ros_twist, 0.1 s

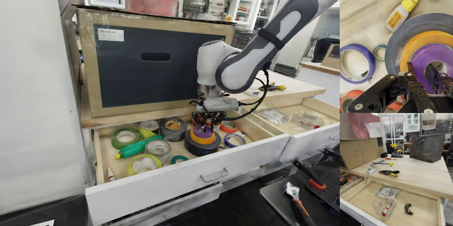R 466 288 -64, -6 -18 -98, 43 88 -19, 25. Camera 33 704 313, 78 -41 -48, -42 -90 9

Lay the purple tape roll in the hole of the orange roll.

twist: {linear: {x: 0.000, y: 0.000, z: 0.000}, angular: {x: 0.00, y: 0.00, z: 0.00}}
gripper: {position: 0.004}
